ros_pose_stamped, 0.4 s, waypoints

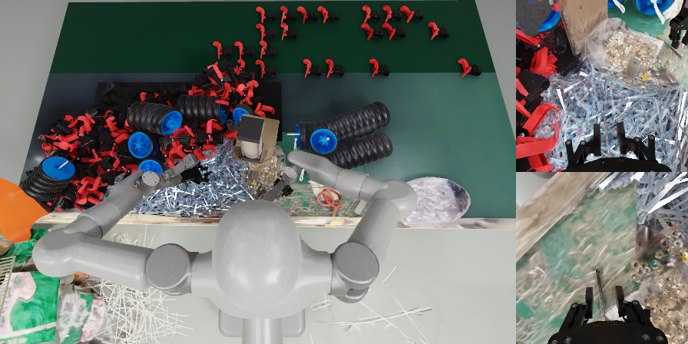R 326 -81 50, -16 17 -97, 62 78 3, 27. L 387 236 158, 39 -68 -62, -87 -50 0, 19. Camera 31 0 1281, 30 2 -95, 1 -100 -1
right_pose: {position: {x: 0.3262, y: -0.0813, z: 0.0497}, orientation: {x: -0.327, y: -0.937, z: -0.054, w: 0.106}}
right_gripper: {position: 0.0272}
left_pose: {position: {x: 0.3865, y: 0.2361, z: 0.1580}, orientation: {x: 0.779, y: -0.451, z: 0.378, w: 0.217}}
left_gripper: {position: 0.0194}

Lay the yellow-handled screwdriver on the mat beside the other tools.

right_pose: {position: {x: 0.3476, y: -0.1035, z: 0.0543}, orientation: {x: -0.297, y: -0.953, z: -0.019, w: 0.057}}
right_gripper: {position: 0.0278}
left_pose: {position: {x: 0.3864, y: 0.2361, z: 0.1578}, orientation: {x: 0.779, y: -0.451, z: 0.378, w: 0.217}}
left_gripper: {position: 0.0208}
